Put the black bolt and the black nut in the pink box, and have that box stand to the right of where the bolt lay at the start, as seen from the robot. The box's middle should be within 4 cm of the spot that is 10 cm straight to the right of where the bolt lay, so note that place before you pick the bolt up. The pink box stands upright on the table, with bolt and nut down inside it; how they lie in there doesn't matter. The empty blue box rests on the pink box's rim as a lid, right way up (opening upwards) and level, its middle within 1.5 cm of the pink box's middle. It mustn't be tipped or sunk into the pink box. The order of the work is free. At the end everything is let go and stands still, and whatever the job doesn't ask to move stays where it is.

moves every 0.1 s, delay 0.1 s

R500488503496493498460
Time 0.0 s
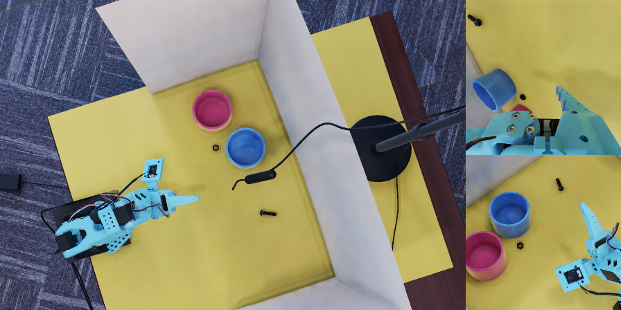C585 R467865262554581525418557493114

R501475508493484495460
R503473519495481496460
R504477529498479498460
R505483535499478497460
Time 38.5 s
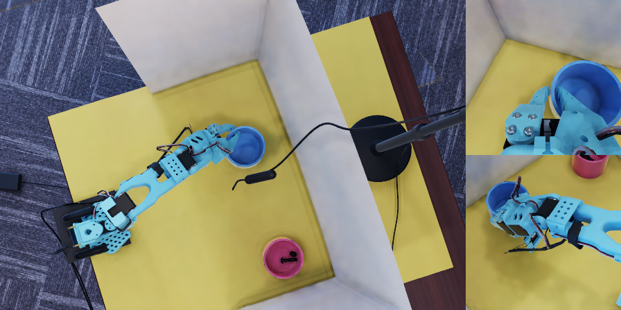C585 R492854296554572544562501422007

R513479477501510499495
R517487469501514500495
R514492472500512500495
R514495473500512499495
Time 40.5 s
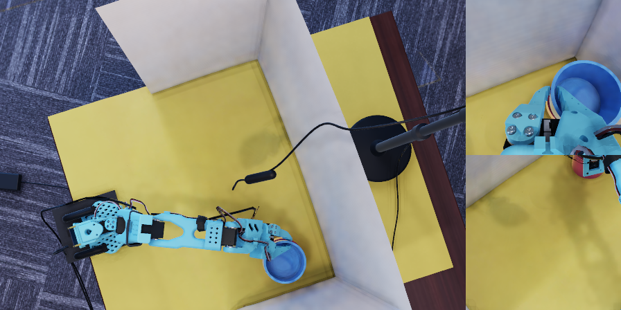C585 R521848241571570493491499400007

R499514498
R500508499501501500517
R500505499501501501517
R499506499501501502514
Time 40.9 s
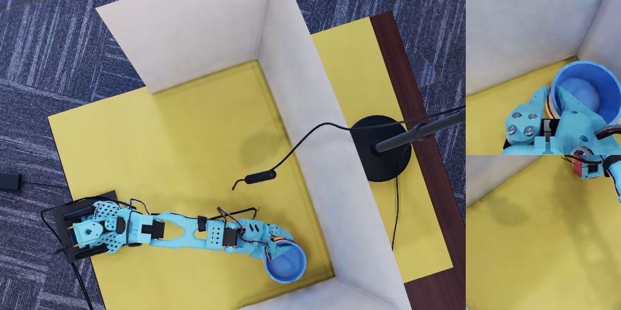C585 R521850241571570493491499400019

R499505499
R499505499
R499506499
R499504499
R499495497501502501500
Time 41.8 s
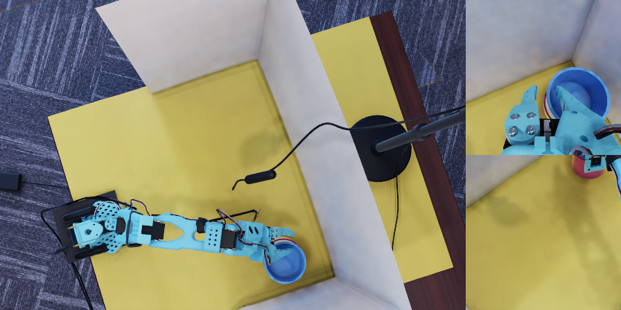C585 R521842240573568491488500401022

R484462500499501495500
R489478500499501497500
R497493500
hold
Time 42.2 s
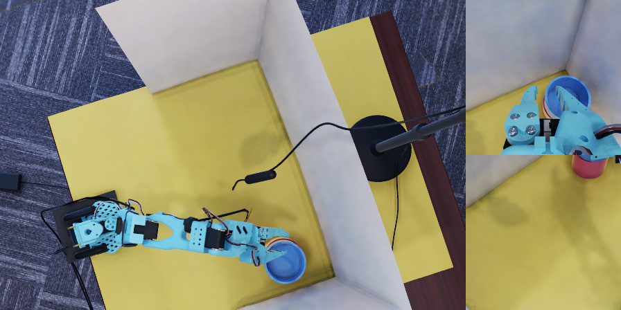C585 R518831240576564490487500401022

hold
hold
hold
hold
hold
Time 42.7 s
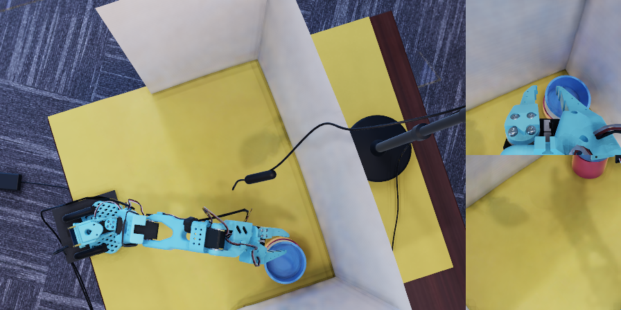C585 R517831240576564490487500401022

hold
hold
hold
hold
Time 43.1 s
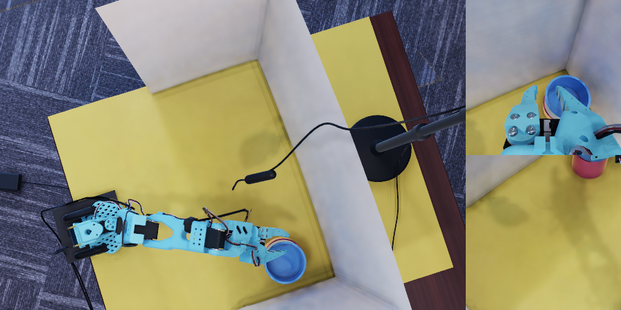C585 R517831240576564490487500401022

hold
hold
hold
hold
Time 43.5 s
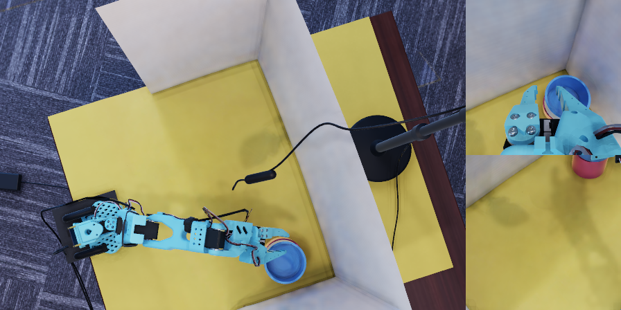C585 R517831240576564490487500401022

done
